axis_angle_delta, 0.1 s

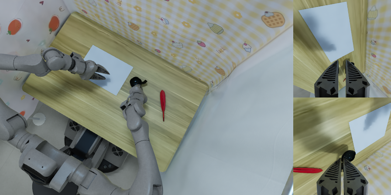R 518 -157 72, 48 21 -85, 33 86 40, 5. L 473 33 135, 26 -43 -87, 88 -27 39, 29. Camera 313 -319 1329, 14 8 -99, 50 -87 0

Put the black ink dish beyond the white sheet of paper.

right position: -0.1 1.4 -0.3; rotation: 0.07 0.04 1.00 6.6; gripper: 0.0
left position: 0.0 0.0 0.0
